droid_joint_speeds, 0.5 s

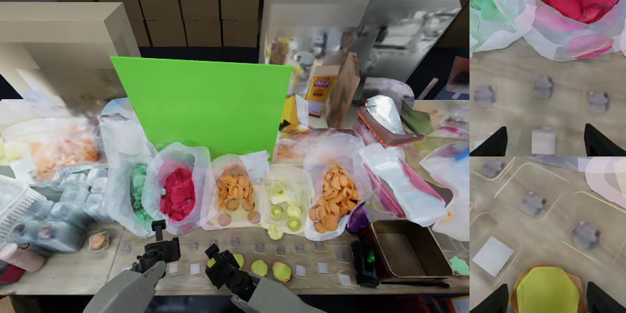R joints -3 -20 62 89 -27 -26 -17, 350 133 67, 50 49 -71, 68 -74 -4, 60. L joints -20 41 -20 -110 68 30 -48, 386 304 134, 48 12 -87, 21 -98 -2, 59. Torso joints -100. Base. Camera 159 59 943, 63 0 -78, 0 -100 0

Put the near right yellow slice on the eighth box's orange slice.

[0.39, -0.14, -0.44, 0.70, -0.37, -0.59, -0.59, 0.34, 0.00, 0.00, 0.00, 0.00, 0.00, 0.00, 0.00, 0.34, 0.000, 0.000, 0.000, 0.000]
